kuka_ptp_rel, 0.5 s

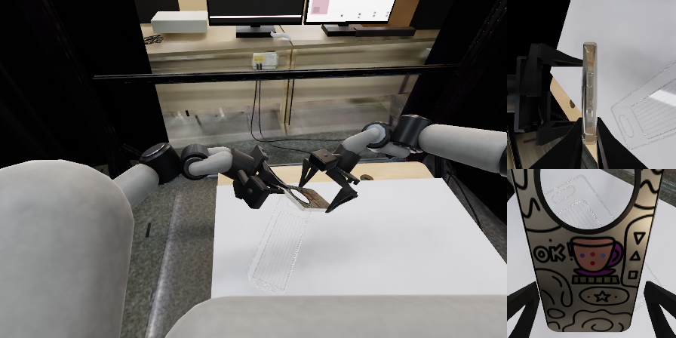R joints -48 47 -60 -87 11 -18 -77, 438 -93 188, -37 53 -77, 82 57 0, 89. L joints -11 49 -25 -120 -20 -41 -56, 412 -4 252, -4 -83 -55, -38 52 -76, 11. Torso joints 520. Base. Camera 64 59 665, 70 0 -72, 0 -100 0

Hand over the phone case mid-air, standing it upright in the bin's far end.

R: PTP_REL {A1 -1.20, A2 0.56, A3 1.31, A4 0.80, A5 2.24, A6 -0.79, A7 -2.87}
R: GRIP(90.0)
L: GRIP(4.2)
